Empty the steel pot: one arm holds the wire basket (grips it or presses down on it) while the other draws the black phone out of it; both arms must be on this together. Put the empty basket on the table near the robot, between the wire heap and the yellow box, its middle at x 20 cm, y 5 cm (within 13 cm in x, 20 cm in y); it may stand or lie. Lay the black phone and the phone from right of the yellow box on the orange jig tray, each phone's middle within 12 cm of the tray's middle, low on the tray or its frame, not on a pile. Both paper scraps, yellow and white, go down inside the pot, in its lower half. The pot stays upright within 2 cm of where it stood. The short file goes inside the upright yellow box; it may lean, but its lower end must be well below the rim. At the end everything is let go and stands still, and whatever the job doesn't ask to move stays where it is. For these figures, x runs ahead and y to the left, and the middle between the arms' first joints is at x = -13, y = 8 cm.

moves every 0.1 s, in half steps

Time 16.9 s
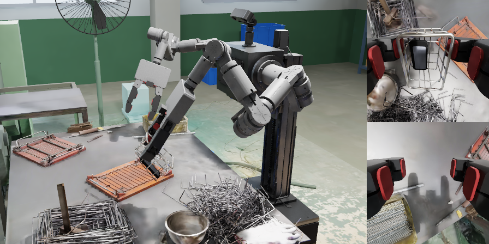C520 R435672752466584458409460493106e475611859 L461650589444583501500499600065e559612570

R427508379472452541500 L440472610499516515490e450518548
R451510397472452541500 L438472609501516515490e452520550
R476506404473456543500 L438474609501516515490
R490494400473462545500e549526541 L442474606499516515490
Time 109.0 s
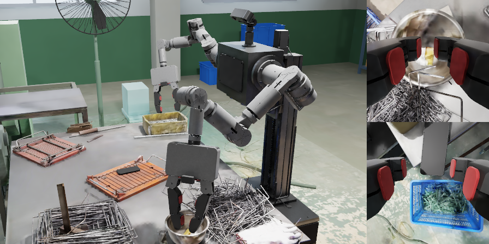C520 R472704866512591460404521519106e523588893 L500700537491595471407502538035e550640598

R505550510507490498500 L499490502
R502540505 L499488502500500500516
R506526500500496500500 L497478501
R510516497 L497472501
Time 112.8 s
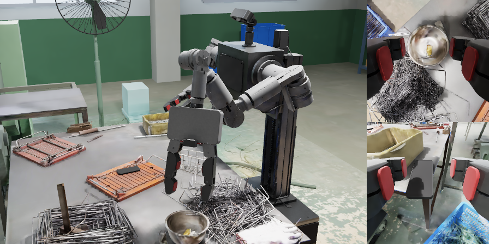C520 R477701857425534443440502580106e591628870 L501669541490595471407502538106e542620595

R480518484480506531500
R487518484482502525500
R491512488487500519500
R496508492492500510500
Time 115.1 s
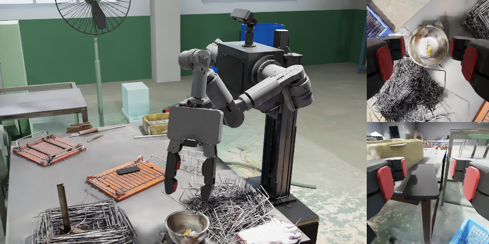C520 R476706853419514442442501581106e578648866 L501669541490595471407502538106e542620595

R500504500
R500504500
R501504498
R501506498
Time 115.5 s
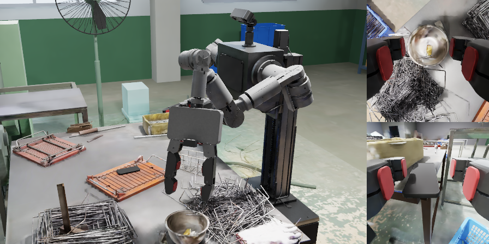C520 R476707853419514442442501581106e577649866 L501669541490595471407502538106e542620595

R500506500
hold
R498504499
R501504498
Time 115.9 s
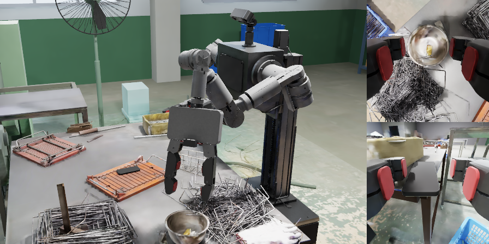C520 R476708853419514442442501581106e576650867 L501669541490595471407502538106e542620595

R501504498
R500504500
R500506500
R500506500
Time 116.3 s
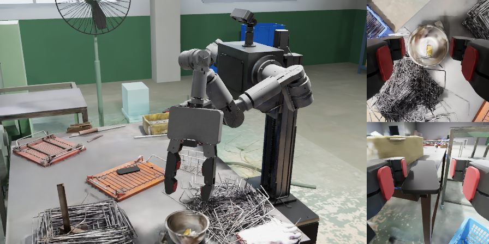C520 R476709853419514442442501581106e575650867 L501669541490595471407502538106e542620595

R500504500
R501504498
R501504498
R500504500
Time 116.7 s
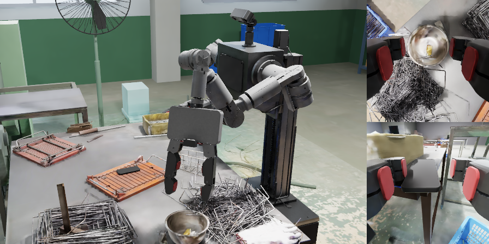C520 R476710853419514442442501581106e574651867 L501669541490595471407502538106e542620595

R498504499
R499504497
R500506500
R500506500
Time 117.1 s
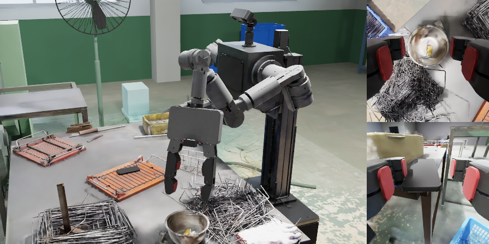C520 R476710853420513442442502581106e573651867 L501669541490595471407502538106e542620595

R500500500
hold
hold
R502500501
R503498503
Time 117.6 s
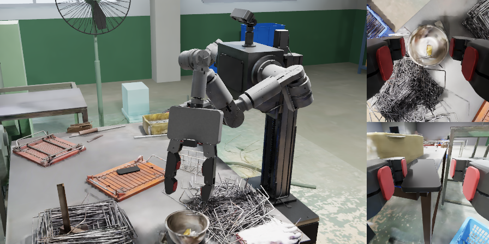C520 R475710853420513442442501581106e573652867 L501669541490595471408502538106e542620595

hold
hold
hold
R503498492498500499493
R506496485498500499493
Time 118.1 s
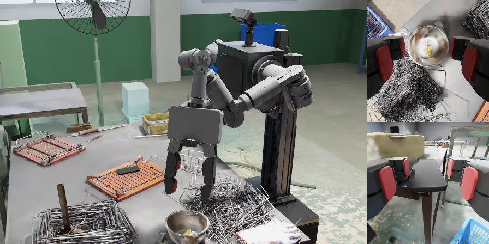C520 R476710852420513442441501581094e574651867 L501669541490595471408502538106e542620595

R507498486500500500487
R509502488500500500487
R505502493500500500487
R503500497500500500487
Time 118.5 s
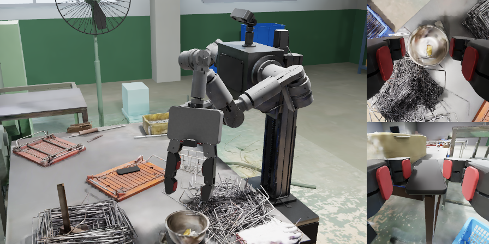C520 R477710850420513442441501581061e576651865 L501669541490595471408502538106e542620595

R501500498500500500487
R500502500500500500487
R500502500500500500487
R500502500500500500487
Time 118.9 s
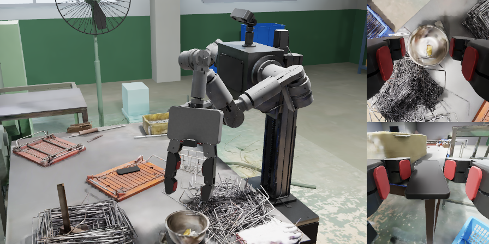C520 R477711850420513442442501581049e576651865 L501669541490595471408502538106e542620595

R500502500500500500487
R500500500500500500493
R499492502500500500493
R499486504500500500493
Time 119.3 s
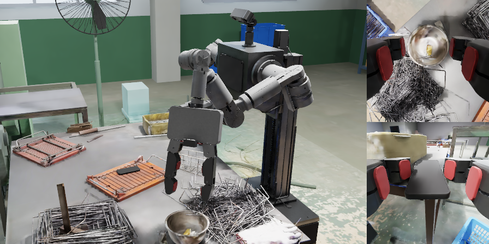C520 R477710850420513442441501581049e577650865 L501669541490595471408502538106e542620595

R495472507
R493460512
R491448514
R491444514
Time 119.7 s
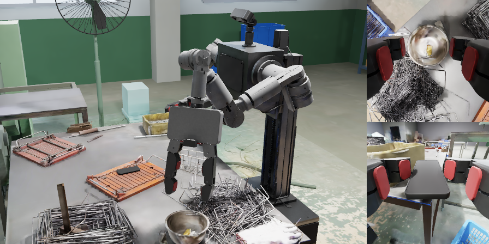C520 R475701852420513442441501581049e581646866 L501669541490595471408502538106e542620595

R497466509
R501490503e507502492
R500500500e501506492
hold
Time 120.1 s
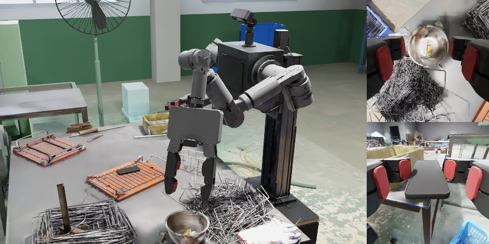C520 R476698853420514442441501581049e583645865 L501669541490595471408502538106e542620595

hold
hold
hold
hold
R498494499
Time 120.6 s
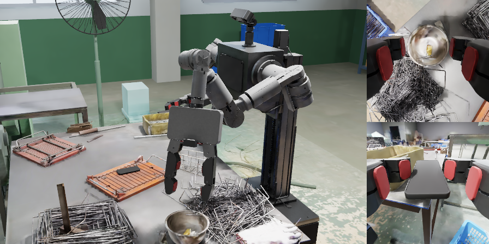C520 R476698853420514442441501581049e583645865 L501669541490595471408502538106e542620595

R494486498
R486470497501498498490
R479458494501494496490
R465446479501490498490
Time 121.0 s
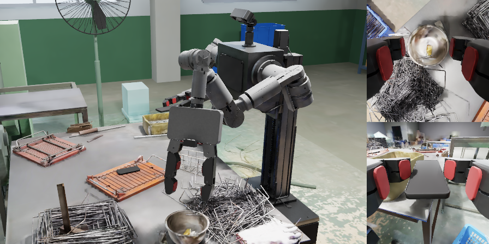C520 R472691851422515439439502579049e585641867 L501669541490595471408502538106e542620595

R454440464503488499490e498488512
R443448447503484499490e486498514
R436454432502480501490
R433464416500482500490
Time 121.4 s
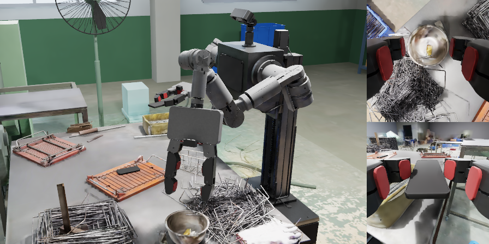C520 R459680839430515431430501571049e582641870 L501669541490595471408502538106e542620595

R434472408500484500490
R437482398499488502490
R437488394499492502490e476540483
R437492392497496501490
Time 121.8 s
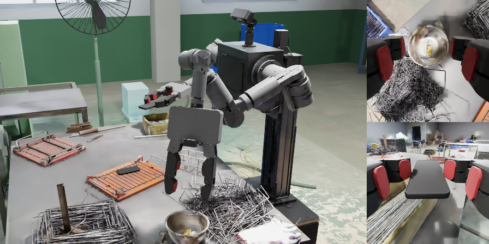C520 R446676817436515425424501565049e576646870 L501669541490595471408502538106e542620595

R442496391497496501490
R439494388499496502490
R439494388499496502490
R441494389499496502490
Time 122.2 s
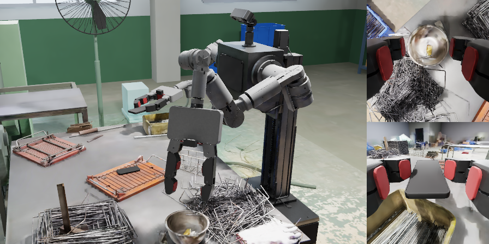C520 R434675793438513423422502563049e569655865 L501669541490595471408502538106e542620595

R441492389499496502490
R452492387499494502490e446548467
R466494383499494502490e451546461
R487494380499494502490
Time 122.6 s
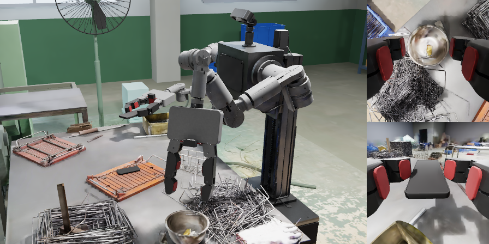C520 R426674768441512420419501559049e559664859 L501669541490595471408502538106e542620595

R499494380500492500490
R513494379503492499490
R521494378502492501490
R527494376502492501490e482530451
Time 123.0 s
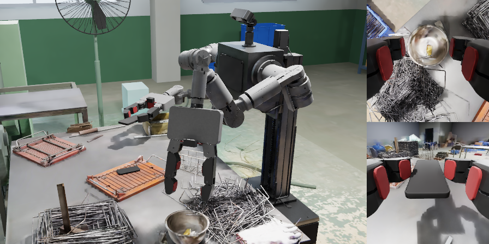C520 R430674742447513416416501554049e554669853 L501669541490595471408502538106e542620595

R525496379503492499490e477530447
R525498379503492499490
R524496377502492501490
R523502385
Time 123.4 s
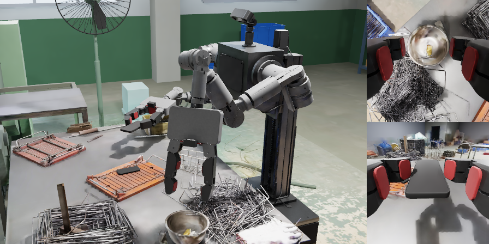C520 R436673716452515414413501549049e548675841 L501669541490595471408502538106e542620595

R521500386503498499490
R518506394503500497490
R514510399505504498490
R512516402505506498490e521506401
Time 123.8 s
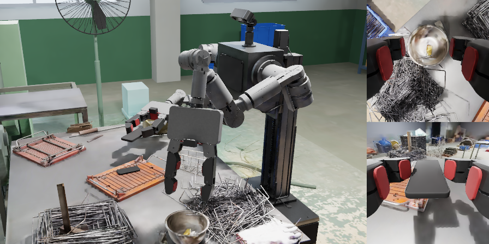C520 R440676694451519415413501550049e548678824 L501669541490595471408502538106e542620595

R510522410505508498490
R512522411505508498490
R512520409505508498490
R512520409504510495490
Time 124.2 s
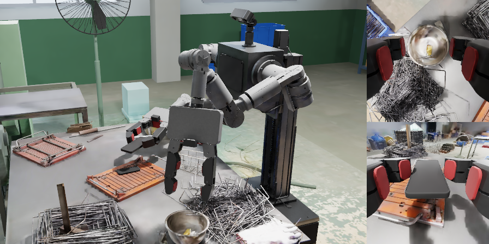C520 R442681675447523419416501555049e554676804 L501669541490595471408502538106e542620595

R510518408504510495490
R513520407505508498490e516474423
R513518407505508498490e507472430
R510516410505508498490
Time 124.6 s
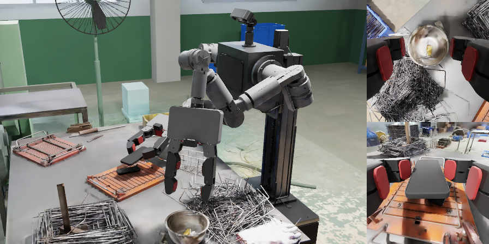C520 R445686656443528423420502560048e557670788 L501669541490595471408502538106e542620595

R511516412505508498490
R508518431504508500490
R502508441504506501490
R501508462
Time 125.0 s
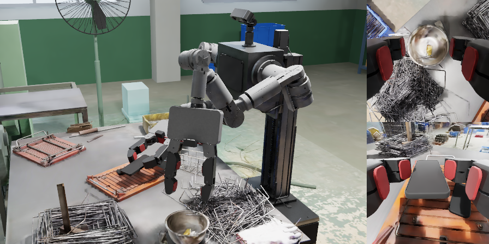C520 R447689641440531426423502564048e553667779 L501669541490595471408502538106e542620595

R500502477
R500500489e479504499
Re487504501
hold
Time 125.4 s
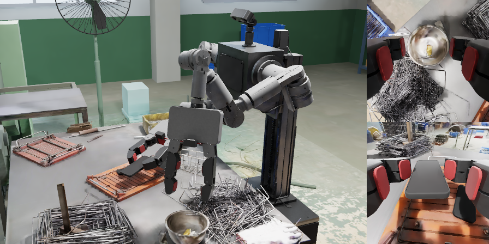C520 R447689639439531427423501564048e550668779 L501669541490595471408502538106e542620595

hold
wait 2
R498506499503502499490
R499514497
R500528494503502497490
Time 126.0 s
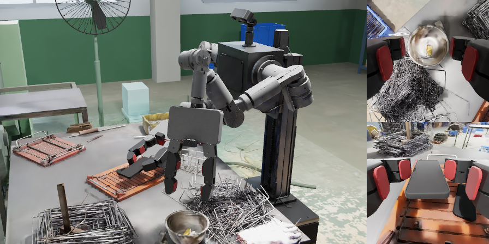C520 R447691639439532428424501565048e550667778 L501669541490595471408502538106e542620595

R498538493503502497490e479502499
R498538495503502499490
R497534497503502499490
R500526500503500499540e478506507
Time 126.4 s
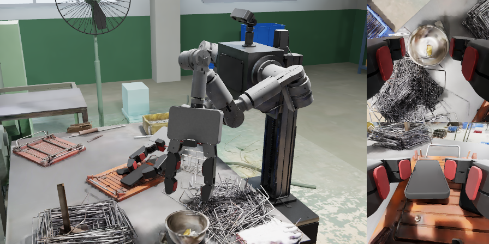C520 R447699638439535429425501566051e547667778 L501669541490595471408502538106e542620595

R500518500500500500540e474510512
R497508501500500500534
R499502502502500501508
R500498500
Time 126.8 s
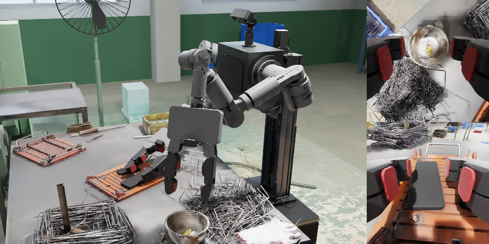C520 R446700638438535429425501566091e543668779 L501669541490595471408502538106e542620595

R500498500e475508510
R500496500e467510514
R497498503
R499500504
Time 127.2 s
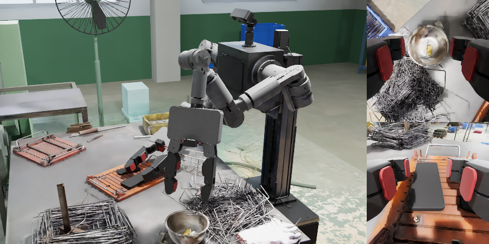C520 R446699638438535429425500566088e540669781 L501669541490595471408502538106e542620595

hold
R500500500500500500505e483504506
Re483504506
hold
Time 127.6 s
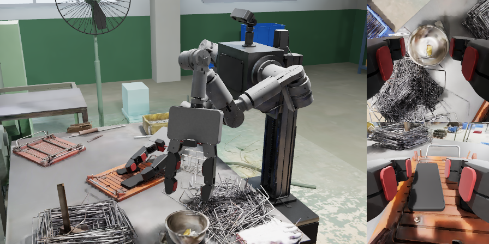C520 R446699638438534429425501566089e538670781 L501669541490595471408502538106e542620595

R500500500500500500508
hold
hold
hold
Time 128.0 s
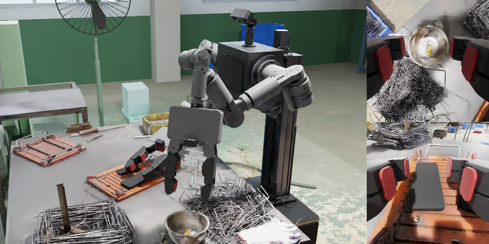C520 R447699638438535429425500566089e538670781 L501669541490595471408502538106e542620595

hold
hold
hold
hold
